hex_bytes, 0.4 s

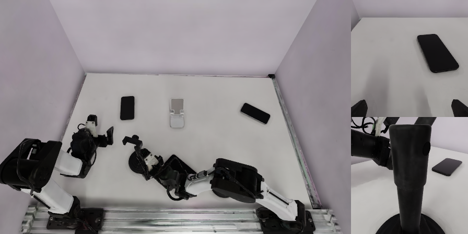R -140 825 340, -74 12 66, 67 0 75, 17. L -330 822 476, 9 37 93, 100 -2 -9, 94. Camera 888, 1 84 55, 100 -1 0

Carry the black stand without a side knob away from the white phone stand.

9AA7F37ED8098BD85CFFF800800800800800800000
